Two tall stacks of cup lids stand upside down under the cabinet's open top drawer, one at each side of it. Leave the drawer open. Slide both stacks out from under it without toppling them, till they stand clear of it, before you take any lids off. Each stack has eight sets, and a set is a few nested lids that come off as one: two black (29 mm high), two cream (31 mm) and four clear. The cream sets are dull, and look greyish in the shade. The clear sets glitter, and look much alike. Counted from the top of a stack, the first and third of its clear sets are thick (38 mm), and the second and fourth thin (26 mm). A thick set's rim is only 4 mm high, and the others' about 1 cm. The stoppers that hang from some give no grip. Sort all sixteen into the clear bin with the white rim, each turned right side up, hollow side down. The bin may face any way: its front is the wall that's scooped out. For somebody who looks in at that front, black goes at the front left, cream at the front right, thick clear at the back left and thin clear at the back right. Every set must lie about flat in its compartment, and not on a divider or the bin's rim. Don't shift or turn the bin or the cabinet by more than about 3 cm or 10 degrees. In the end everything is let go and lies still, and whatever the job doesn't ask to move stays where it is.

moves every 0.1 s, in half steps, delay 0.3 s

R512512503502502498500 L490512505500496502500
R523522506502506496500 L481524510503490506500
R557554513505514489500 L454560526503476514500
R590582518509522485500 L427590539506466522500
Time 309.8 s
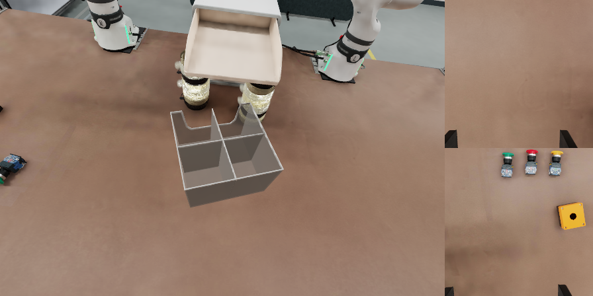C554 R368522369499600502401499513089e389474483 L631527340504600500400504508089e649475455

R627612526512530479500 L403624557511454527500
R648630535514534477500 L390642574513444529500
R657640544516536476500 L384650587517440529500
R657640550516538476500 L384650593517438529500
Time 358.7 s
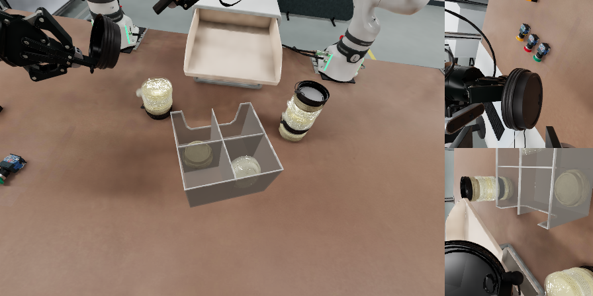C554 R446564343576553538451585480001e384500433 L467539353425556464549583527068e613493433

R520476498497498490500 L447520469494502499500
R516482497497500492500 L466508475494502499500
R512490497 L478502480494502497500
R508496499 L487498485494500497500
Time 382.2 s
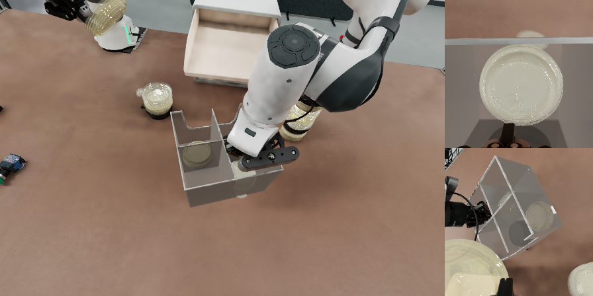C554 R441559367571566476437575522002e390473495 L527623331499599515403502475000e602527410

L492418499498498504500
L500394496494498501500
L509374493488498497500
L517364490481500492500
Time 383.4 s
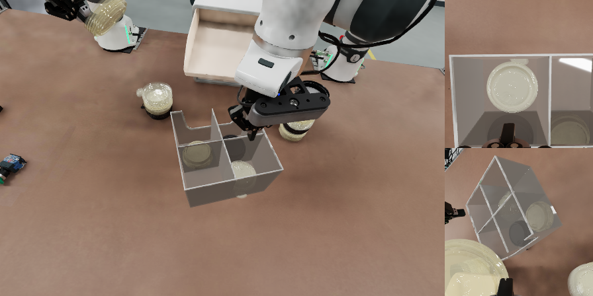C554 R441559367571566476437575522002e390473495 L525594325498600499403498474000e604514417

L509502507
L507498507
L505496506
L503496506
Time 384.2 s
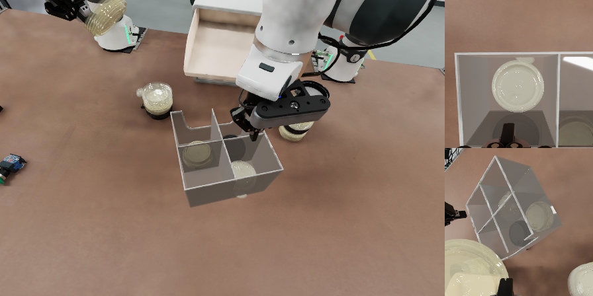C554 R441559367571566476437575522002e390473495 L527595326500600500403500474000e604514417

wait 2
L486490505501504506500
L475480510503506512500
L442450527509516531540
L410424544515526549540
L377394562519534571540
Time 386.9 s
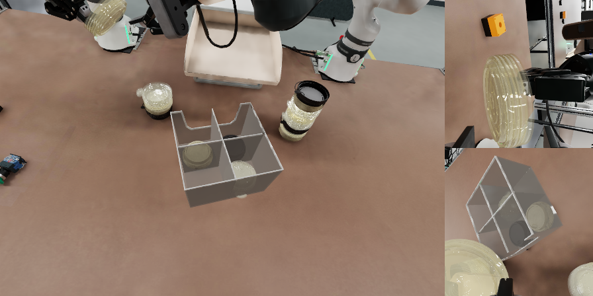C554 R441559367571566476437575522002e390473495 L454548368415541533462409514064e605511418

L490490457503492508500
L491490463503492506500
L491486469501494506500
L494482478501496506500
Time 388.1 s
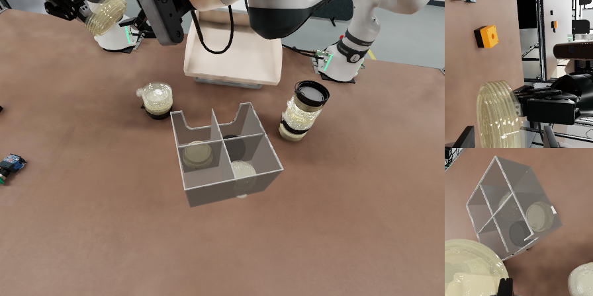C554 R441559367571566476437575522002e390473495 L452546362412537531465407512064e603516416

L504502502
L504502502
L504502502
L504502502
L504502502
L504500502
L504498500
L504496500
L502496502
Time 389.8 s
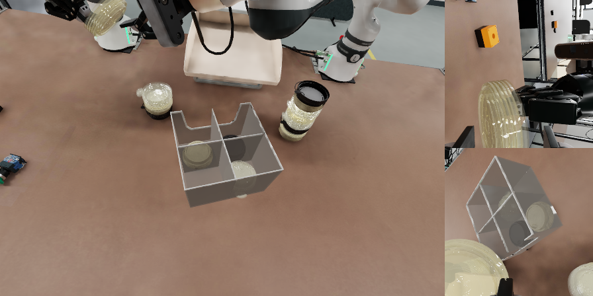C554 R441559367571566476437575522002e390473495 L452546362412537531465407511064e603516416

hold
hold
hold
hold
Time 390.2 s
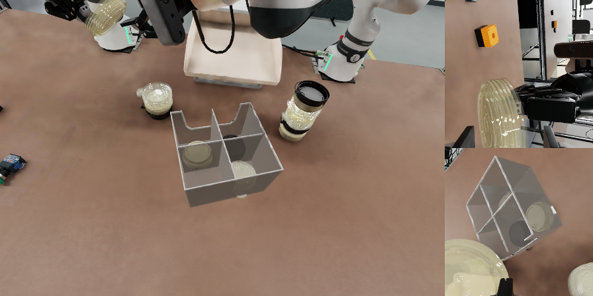C554 R441559367571566476437575522002e390473495 L452546362412537531465407511064e604515416

hold
L498500498500500500460
L498500498500500500460
L498500498500500500460
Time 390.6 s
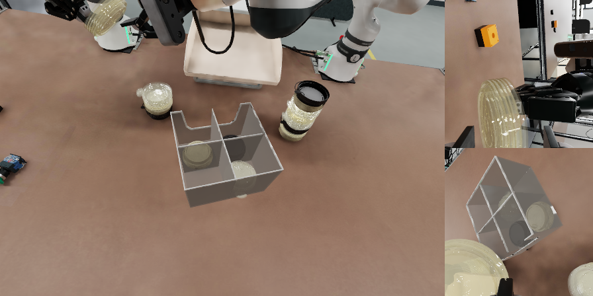C554 R441559367571566476437575522002e390473495 L452546362412537531465407512064e604515416

L500500498500500500460
L498500498500500500467
L498500498500500500467
R500500500500500500523 L498500500500500500468
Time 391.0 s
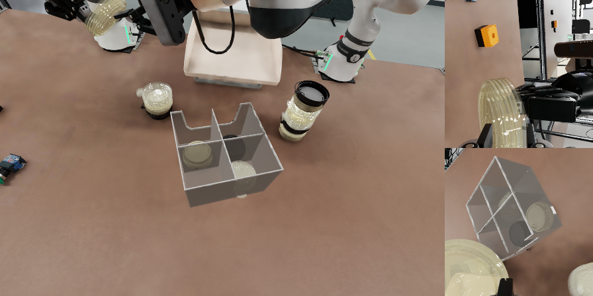C554 R441559366571566475437575522002e390473495 L452546362412537531465407512033e604515416

R500500500500500500523
R498498502500500500522
R496496502500500500509
R479482508 L498500500498500500490
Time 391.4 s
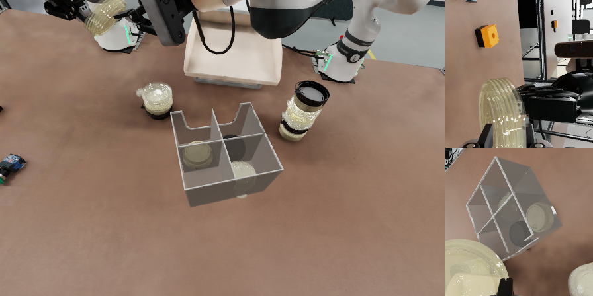C554 R440558366571566475437575522015e390473495 L452546362412537531465407512032e604515416

R463466513 L500502498494502501490
R459472530501498508500 L515510487476508500490
R458482546501496516500 L528520475458514498490
R489530571505492534500 L552538455427526497490
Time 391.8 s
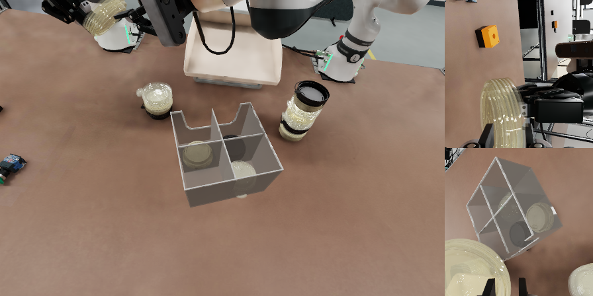C554 R440558366571566475438575522024e390473496 L452546362412537531465407512032e604515416

R519574593506488548500 L575552439403536491490
R546622612510486563500 L592562429388548488490
R557652621511484573500 L604566426382556485490
R560664625511482577500 L610570428382566481490
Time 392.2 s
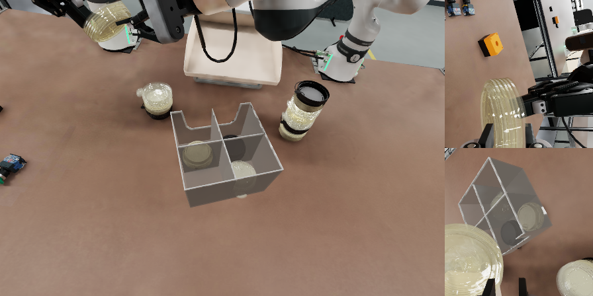C554 R438559370564574479429567521024e391473498 L456550357414544527470415543032e605515415

R555664619511480577500 L612572431383572477490
R548656604511480571500 L610572434389578474490
R540648587512480565500 L610570434393582472490
R525618558511484549500 L608570432399588467490
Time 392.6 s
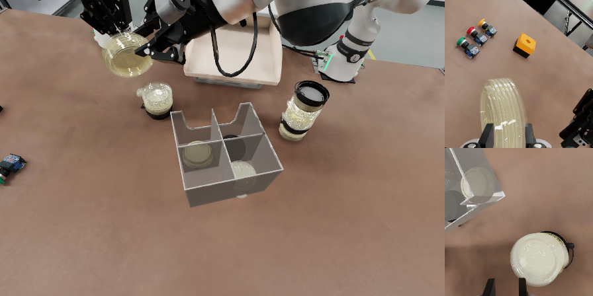C554 R451583389533594491407534516024e396474498 L469559344424562518488459591032e608513414

R513590535509488535500 L610570430402592465490
R501550506506494520500 L608568428408596460490
R491522491503498512500 L606566426412600460490
R485504485501498506500 L602562426422600457490
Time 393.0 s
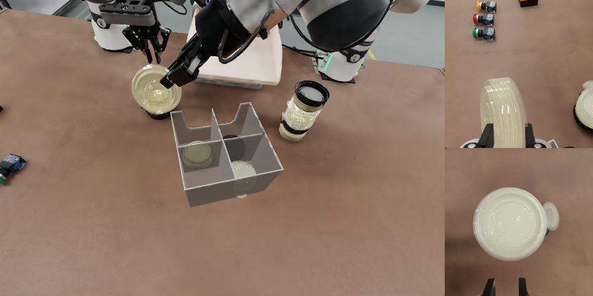C554 R459603403505600499400505508024e401474492 L483569334439579508529512595031e610513413

R483498488499500506500 L596560425430598456490
R481496492497498506500 L576552435444582463490
R482498496499498506500 L559544442457566468490
R484498497499500506500 L536534458474542478490
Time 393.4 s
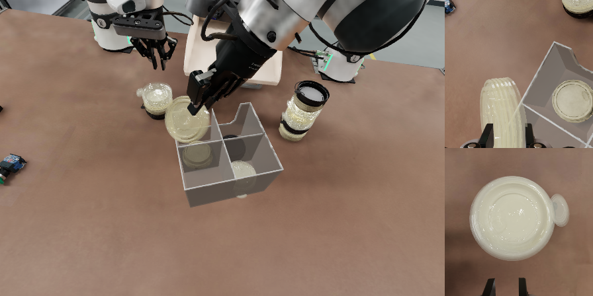C554 R460605403503600501400503508024e403474486 L498577324457590498575536556031e612513411

R486498499 L521524470485524485490
R492498501 L512516477491510491490
R496498502 L510512481495504492490
L508510481495502492490
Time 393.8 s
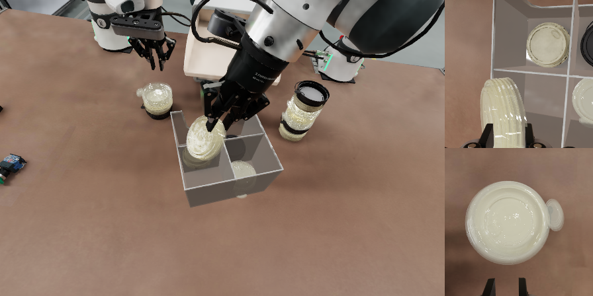C554 R458606402501600500400501507024e403474486 L505582319466594494590535527031e612514410

L508510483495502492490
L508510483495502492490
R498496500 L503508486
R498496500 L497506492
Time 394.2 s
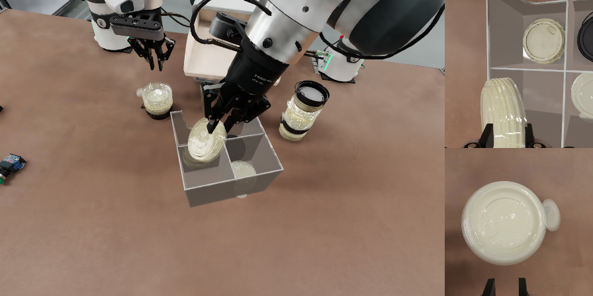C554 R458606402500600500400500508024e403474486 L505582318467594493591534525031e612515410

R498496500 L496504496
L494500501
hold
L500496502
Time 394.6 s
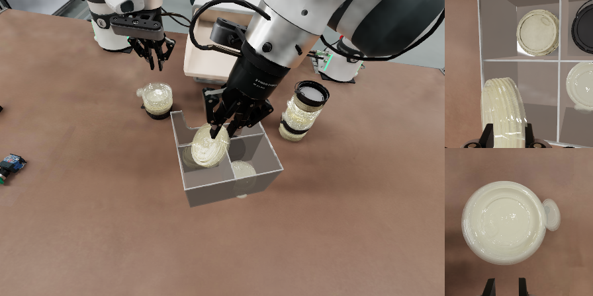C554 R458606402500600500400500508024e403474486 L506583316469595492592532524031e611517409

L502496502
L504498502
L504500504
L504500504
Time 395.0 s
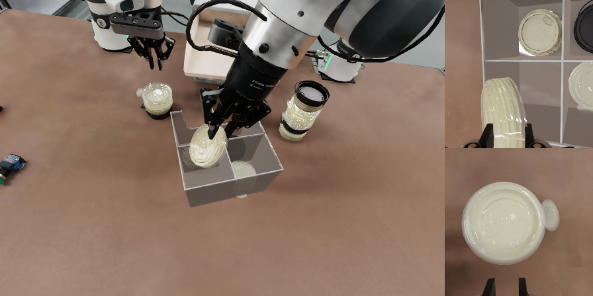C554 R458605402500600500400500508024e403474487 L505583316469595492592532523031e610518409

L504500504
L504500504
L504500504
L504500504
L504500504
L504500504
L504498502
L502498502
L502496500
L502496500
hold
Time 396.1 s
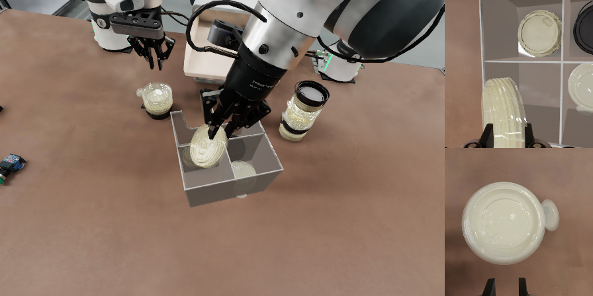C554 R458605402500600500400500508024e403474487 L505584317469595492592532524031e611518409

hold
hold
hold
hold
hold
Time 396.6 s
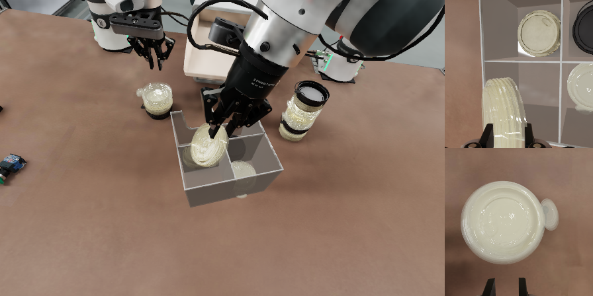C554 R457605402500600500400500508024e403474487 L506583317469595492592532524031e611517409

R495506492 L498510498
R488512483 L496520498
R472526462 L492550499502500498490
R458540442 L488576499502498496490
R456554432 L480600496501498494490
R457564428 L471620493501498494490
R473566442506496495500 L467616489499500494490
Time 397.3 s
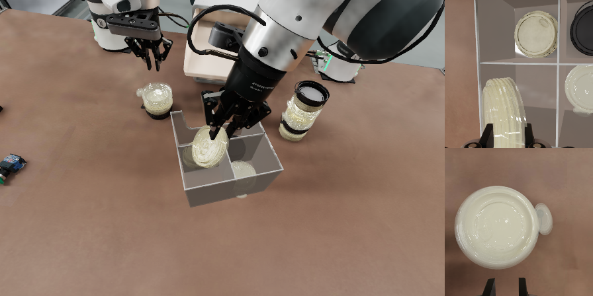C554 R454606399499600499400499509024e402475484 L507587318471595493592530524031e610518409

R490564455506494495500 L466606485
R505554467504494496500 L468580481498500498490
R512546477504494496500 L472560480
R512534481 L476544480
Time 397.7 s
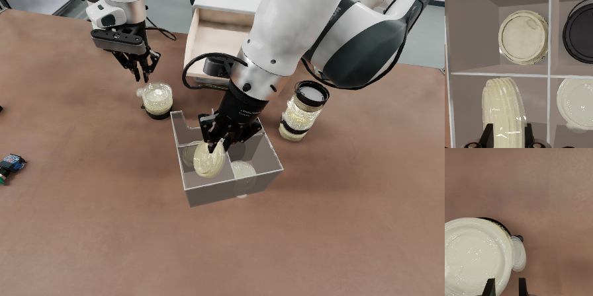C554 R446613392498600499400498510024e401476477 L505603319475597495593526525031e608524407

R510524483 L478536482
R508516483 L480526482
R508512483 L482520484
R508512483 L482514484
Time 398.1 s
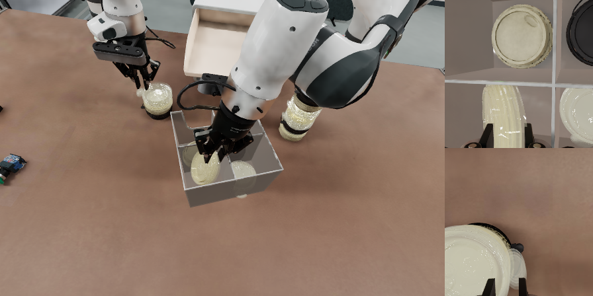C554 R447618392499600499400499508024e401477472 L504611319475597496594525525030e606529406

R508512483 L484512483
R509514485502500498476 L484510483
R507512489502500498476 L485512485
R508508495502500498477 L485508485496498500514
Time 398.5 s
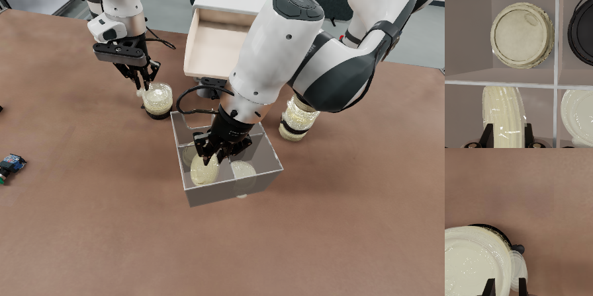C554 R447618391499600499400499507024e401477470 L503612319475597496594525525030e605531406

R506504499500500500493 L484498483496498502507
R505502506 L489488485496498502507
R503502508 L499486486
R501500506 L507480489
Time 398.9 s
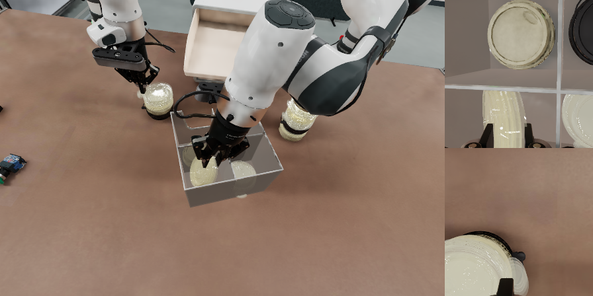C554 R447619388500600500400500508002e400478468 L502615319476597495594525525036e604534406

R499500506 L509472491
R496492504 L514452497
R494486505 L516434503
R494470505 L521402506
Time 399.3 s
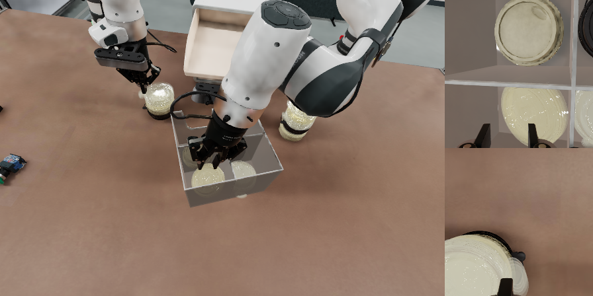C554 R448619389500600500400500507001e401478468 L501614317475597493593526525037e603535406

R494456505 L525374512504498500500
R494424505 L516366523513482507500
R494394505 L505370534519468514500
R496372502499502494500 L485384556537442527500
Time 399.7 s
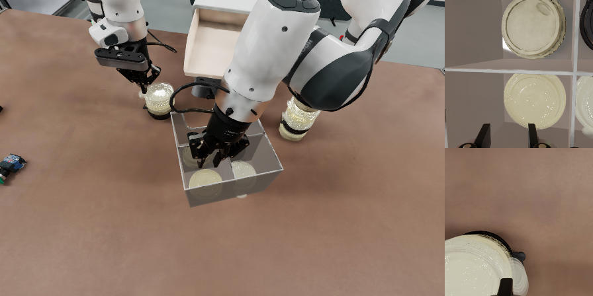C554 R448619389500600500400500507001e401478469 L501606315475596492593526525037e603533407

R494360501497502488500 L467400573552424537500
R487358487491506473500 L458408588566410542539
R480360474486510457500 L454408593574402543539
R470352457482516439500 L454404595584400540538
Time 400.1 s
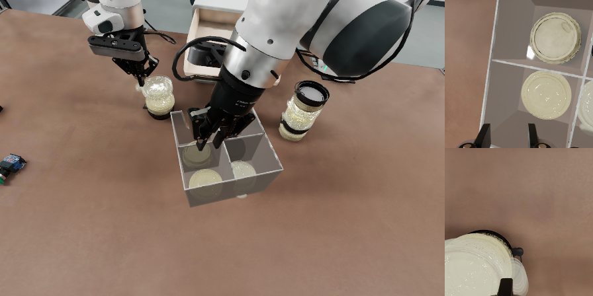C554 R448607387501600500400501509001e400476476 L499588318467594495580531551037e606525408

R463344449479518428500 L456400594590402538524
R461338445479520420500 L458398594595406531511
R465332445480520415500 L458398592601408529500
R475346452483518421500 L458400592607414524500
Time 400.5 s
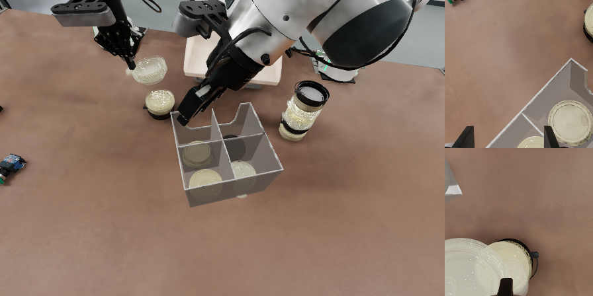C554 R445587379526596492405527517001e398474488 L488576328446584507535515592077e609518409

R486358457483514429500 L456400590611418524500
R501388468487508449500 L458402588616424519500
R512414479489502463500 L458402586618430515500
R521438490490498477500 L462404584620438511500
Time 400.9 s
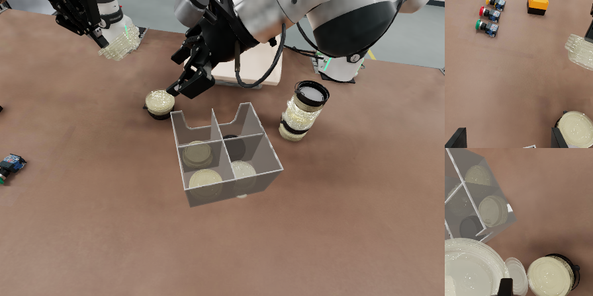C554 R437568370559578480426562525001e393473494 L479562339429567519491465593076e612513411

R524452496490498483500 L463404580619444509500
R522460498491498487500 L464422572601458507500
R518462498491498489500 L467440561583468504500
R514464499491498489500 L464468549555480503500
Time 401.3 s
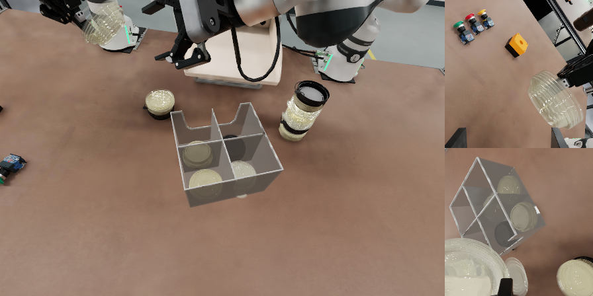C554 R437562367567571478434570526001e392473495 L469549350416547528470418549076e613510413

R514464497491498491500 L458488542532486503500
R510468499491498493500 L445504537516492503500
R506474501493498495500 L433512534510494503500
R502484504 L434510526509494505500
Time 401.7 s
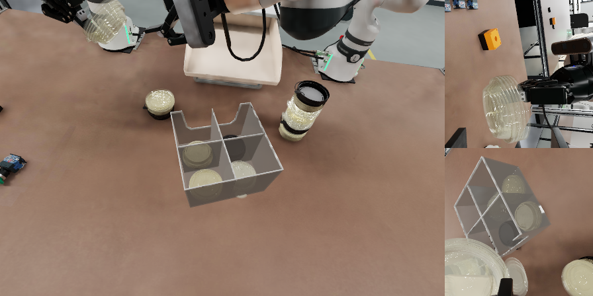C554 R438560367568569477435572524001e392473495 L463543357413537532466407516076e611510414

R498494504 L439508518505494506500
R496502504 L458502506502496504500
R496506502 L476496498
R498508502 L489490493
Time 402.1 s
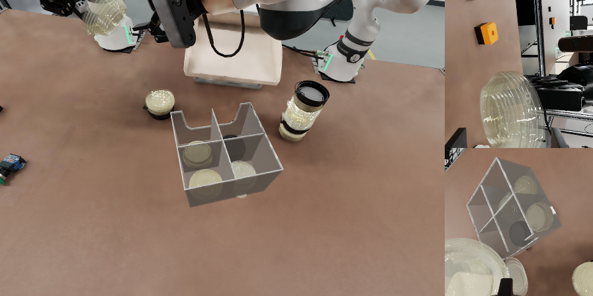C554 R439556367570567475437575521001e391473496 L454547363412536532467407512076e607514414

R498508502 L497488492
R498506502 L499490494
R498504502 L500490498
L500492500
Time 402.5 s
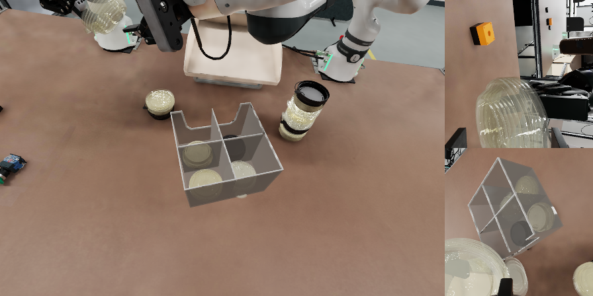C554 R439556367571567476437575521001e391473496 L451547363412534532468406511076e604517414

L498496502
hold
hold
hold
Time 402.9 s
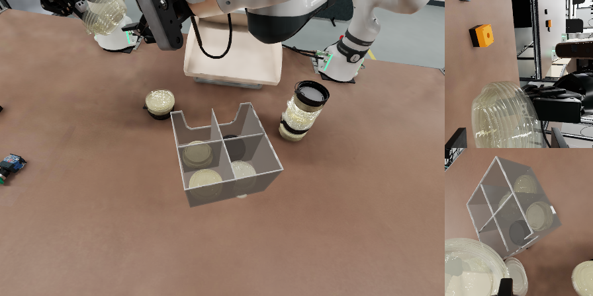C554 R439557367570567476437575522001e391473496 L451546362411534532468406511076e604517414

hold
hold
hold
hold
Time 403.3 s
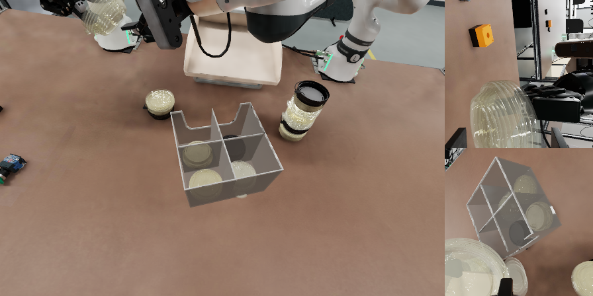C554 R439557367570567476437575522001e391473496 L451546362411534531468406511076e604517415

L502500502500500500460
L502500502500500500460
L502500502500500500460
L502500502500500500460
L502500504500500500460
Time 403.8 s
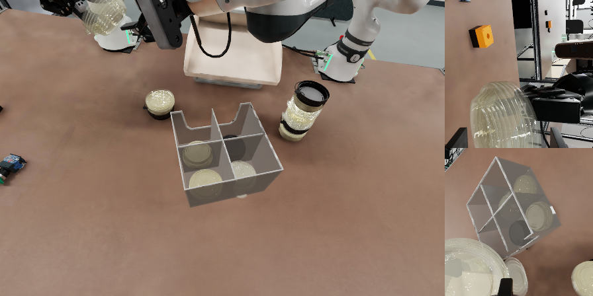C554 R439557367570567476437575522001e391473496 L451546362411534531468406511058e604517415

L502500504500500500460
R500500500500500500524 L502500504500500500460
R502502500500500500524 L502500504
R498498500500500500524 L502500504
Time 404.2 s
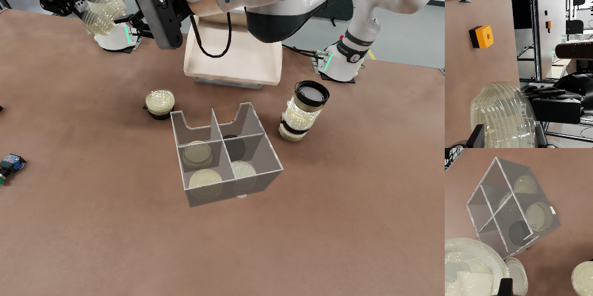C554 R439557367570567476437574522001e392473497 L451546362411534531468406511048e604517415

R496498500500500500510 L502498504
R480482506 L506498499
R463468513 L508500497498500498490
R460476526503498508500 L533514485483502490490
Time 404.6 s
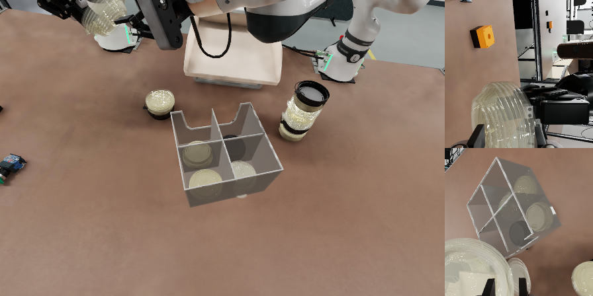C554 R439557367570567475437575522024e392473497 L451547363411535531467406511047e604516415

R461490538503496514500 L558526475468504481490
R487546557507492531500 L602548454445510465490
R515598573510490545500 L637562443428516454490
R542644588514488561500 L665572435418524443490
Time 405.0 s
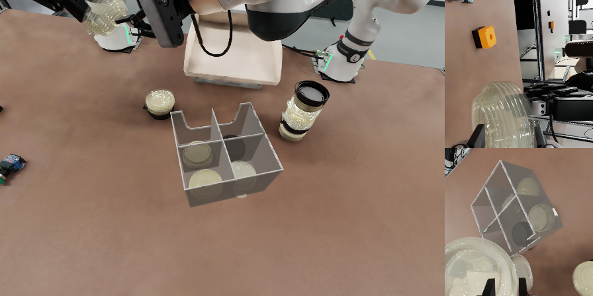C554 R436553368570567474436575520024e392473500 L453548362413539529464408516047e605514416

R557670593514486569500 L679576437418530435490
R563678597515484573500 L685580439421538429490
R563676593513484571500 L682582443425544425490
R564672584514482569500 L674582444433548422490
